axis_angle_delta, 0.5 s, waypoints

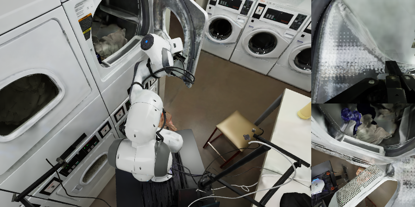R 383 -207 1620, 40 -62 -67, 83 55 -2, 0. Camera -351 84 2283, 56 -11 -82, -19 -98 0

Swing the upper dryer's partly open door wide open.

position: 2.4 -8.6 0.0; rotation: 0.10 0.59 0.80 2.8
